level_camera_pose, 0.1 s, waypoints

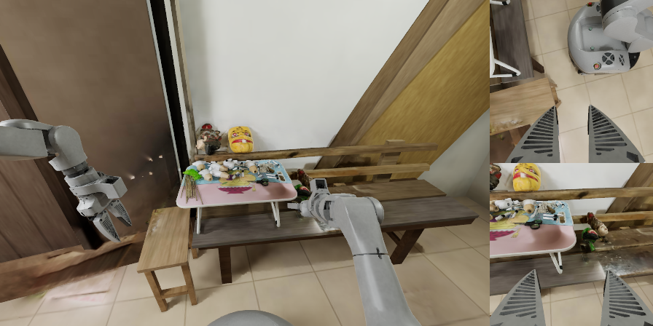R 248 575 628, 0 65 76, 100 1 -1, 119. L -415 531 459, 19 98 0, -5 1 -100, 56. Base. Camera 639, 0 50 86, 100 0 0
R562644407500565576600501499119 L396633365519598500495501400056 B500500500

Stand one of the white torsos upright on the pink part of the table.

B510499494
